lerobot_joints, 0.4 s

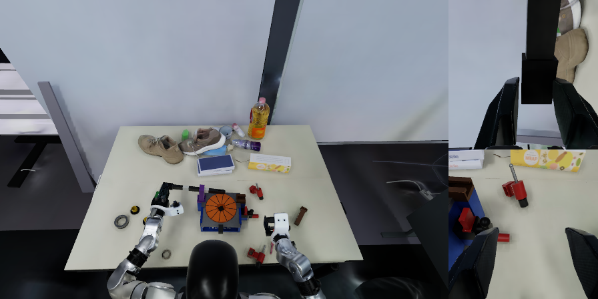R joints -9 -61 -15 -37 87 49 -32, 319 -208 139, 90 13 -42, 15 -99 1, 56. L joints -24 54 -14 -15 41 24 -12, 398 224 169, 100 -7 -3, -2 3 -100, 26. Camera -84 -17 987, 66 2 -75, 7 -100 3
{"right_j1.pos": -8.8, "right_j2.pos": -60.6, "right_j3.pos": -14.7, "right_j4.pos": -36.8, "right_j5.pos": 86.9, "right_j6.pos": 48.8, "right_j7.pos": -31.7, "right_grip.pos": 66, "left_j1.pos": -24.0, "left_j2.pos": 53.6, "left_j3.pos": -14.2, "left_j4.pos": -15.3, "left_j5.pos": 40.9, "left_j6.pos": 24.0, "left_j7.pos": -11.8, "left_grip.pos": 31}

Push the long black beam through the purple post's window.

{"right_j1.pos": -6.2, "right_j2.pos": -60.5, "right_j3.pos": -16.5, "right_j4.pos": -34.6, "right_j5.pos": 86.4, "right_j6.pos": 48.8, "right_j7.pos": -30.0, "right_grip.pos": 67, "left_j1.pos": -25.0, "left_j2.pos": 53.2, "left_j3.pos": -16.3, "left_j4.pos": -16.8, "left_j5.pos": 41.7, "left_j6.pos": 22.2, "left_j7.pos": -11.7, "left_grip.pos": 27}
